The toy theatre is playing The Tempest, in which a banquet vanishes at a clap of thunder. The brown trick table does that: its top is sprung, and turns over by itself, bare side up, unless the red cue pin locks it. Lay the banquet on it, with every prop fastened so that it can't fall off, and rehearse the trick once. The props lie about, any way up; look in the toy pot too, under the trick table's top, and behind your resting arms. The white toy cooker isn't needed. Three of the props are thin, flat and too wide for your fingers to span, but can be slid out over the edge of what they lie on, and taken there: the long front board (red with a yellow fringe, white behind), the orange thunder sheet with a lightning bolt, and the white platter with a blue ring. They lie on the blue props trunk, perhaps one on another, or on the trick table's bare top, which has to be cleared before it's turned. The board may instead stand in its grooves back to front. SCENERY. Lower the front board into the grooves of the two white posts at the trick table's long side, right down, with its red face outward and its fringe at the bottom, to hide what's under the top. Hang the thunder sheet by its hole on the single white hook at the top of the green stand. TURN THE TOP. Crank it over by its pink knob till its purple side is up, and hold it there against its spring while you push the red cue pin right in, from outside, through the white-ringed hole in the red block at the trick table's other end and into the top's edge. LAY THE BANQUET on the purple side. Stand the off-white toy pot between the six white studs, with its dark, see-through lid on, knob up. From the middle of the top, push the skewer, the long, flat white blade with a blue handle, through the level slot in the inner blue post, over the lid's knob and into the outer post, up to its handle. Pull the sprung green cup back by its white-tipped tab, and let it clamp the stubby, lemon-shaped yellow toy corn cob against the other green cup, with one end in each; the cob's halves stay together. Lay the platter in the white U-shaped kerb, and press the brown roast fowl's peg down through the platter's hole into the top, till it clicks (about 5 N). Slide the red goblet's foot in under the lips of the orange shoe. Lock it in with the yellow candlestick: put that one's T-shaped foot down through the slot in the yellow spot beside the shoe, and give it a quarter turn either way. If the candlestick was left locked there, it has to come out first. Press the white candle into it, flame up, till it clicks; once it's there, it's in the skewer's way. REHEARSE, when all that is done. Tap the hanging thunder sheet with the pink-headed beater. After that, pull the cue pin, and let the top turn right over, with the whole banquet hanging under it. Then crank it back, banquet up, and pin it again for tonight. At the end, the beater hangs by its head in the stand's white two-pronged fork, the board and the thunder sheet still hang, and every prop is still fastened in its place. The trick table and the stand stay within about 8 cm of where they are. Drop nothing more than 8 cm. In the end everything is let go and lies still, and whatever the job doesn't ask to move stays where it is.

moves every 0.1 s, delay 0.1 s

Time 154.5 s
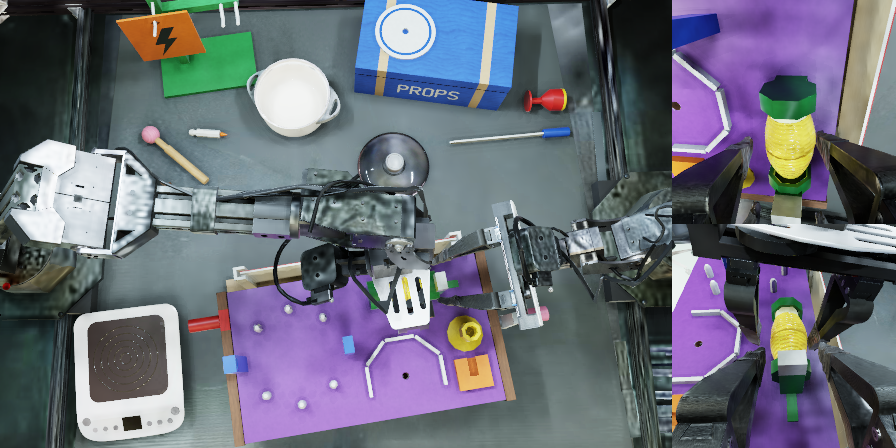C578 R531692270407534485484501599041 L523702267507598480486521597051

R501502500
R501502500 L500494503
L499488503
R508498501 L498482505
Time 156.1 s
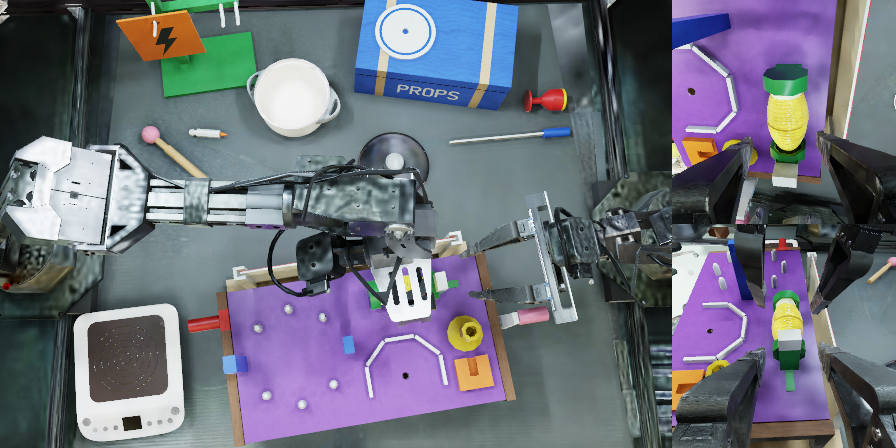C578 R540687272407534485484501599041 L523694268507598480486521597051

R502506500
R502506499
R502505499
R501504500
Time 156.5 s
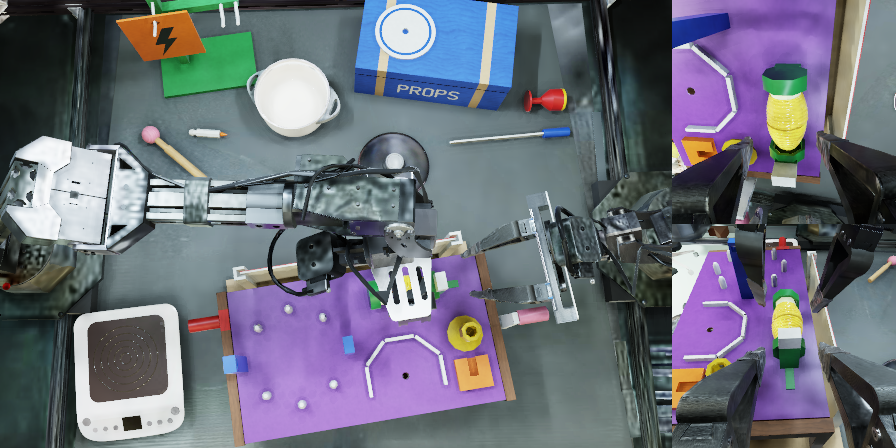C578 R541688272407534484484502599041 L523694269507598480486521597051

R501504500
R500502500
hold
hold
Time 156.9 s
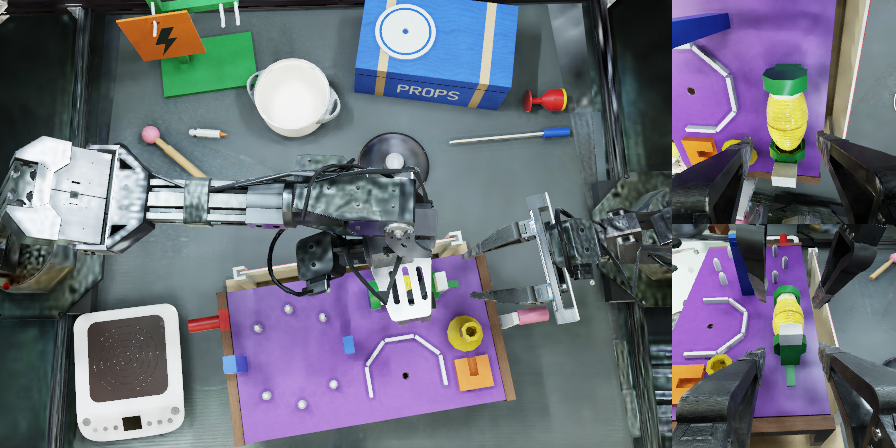C578 R541689272408535484484501599041 L523694268507598480486521597051

hold
hold
hold
L490490505497495502513
L480481511494490505513
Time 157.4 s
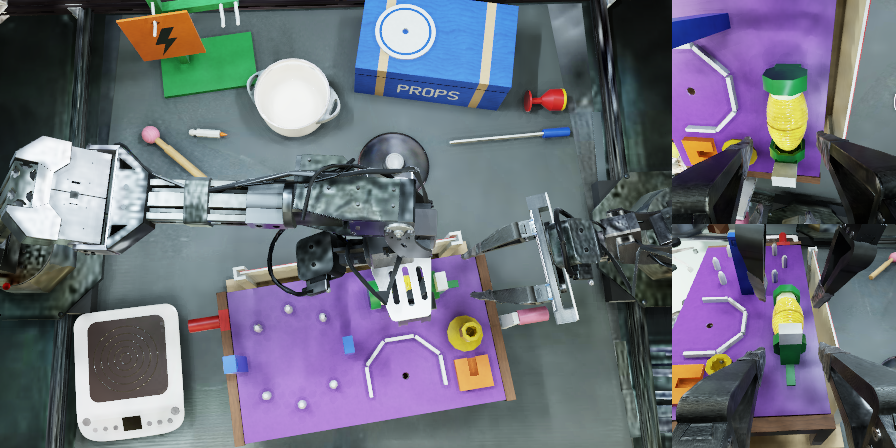C578 R541689272408535484484501599041 L522693269507598479484521596056

L478477513493489505507
L473481515492487506500
L468486515491485507500
L478492510494490505500
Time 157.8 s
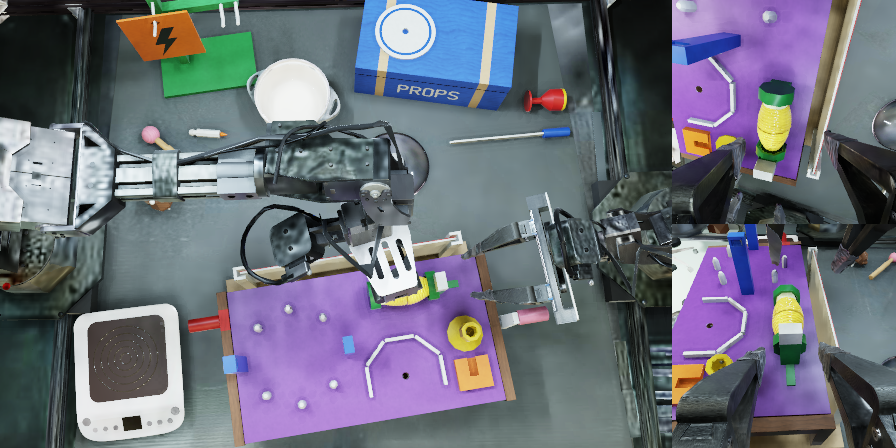C578 R541689272408535484484501599041 L514686273505596472469528591063

R487492501506497499500 L479497510494490505500
R474485502512494498500 L474501510492488506500
R474484505512496499500 L478501509493490505500
R471483508513495498500 L476502513493488506500
